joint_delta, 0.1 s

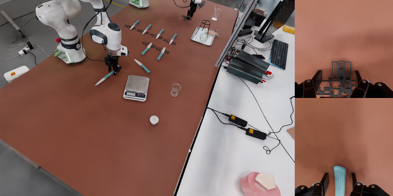R joints -14 7 15 -164 -14 164 -65, 317 -514 15, -11 -5 -99, 98 -18 -10, 47. L joints 7 27 0 -127 5 155 14, 543 597 17, 1 3 -100, -20 -98 -3, 66. Camera 866 -1163 848, -21 55 -81, 88 46 8

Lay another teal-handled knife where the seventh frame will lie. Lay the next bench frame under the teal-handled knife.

R501497500498501499500499 L490517506519505496482501
